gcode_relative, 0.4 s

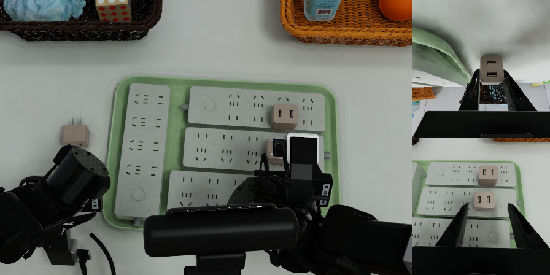R 235 -130 89, 81 -4 -58, -5 -100 0, 60. L 230 196 32, 56 -1 -83, 2 100 0, 33. Camera -8 3 852, 35 -2 -94, -1 -100 1

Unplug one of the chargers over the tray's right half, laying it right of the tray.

T1 G91 G1 X0.0 Y0.0 Z0.0 A0.0 B0.0 C0.0 S59.4
T2 G91 G1 X-0.7 Y-0.2 Z-0.9 A0.2 B0.1 C-0.1 S51.7
